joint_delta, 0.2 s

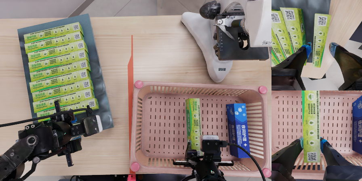R joints -28 39 -14 109 36 -26 -33, 202 -207 89, 53 -2 -85, -4 -100 0, 26. L joints -50 -51 72 98 -55 -29 72, 258 157 146, 3 -7 -100, -97 -24 -1, 40. Camera 292 -18 714, 13 -1 -99, -3 -100 0

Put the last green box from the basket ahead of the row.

R458513566599485491427474 L532467492542523573471505
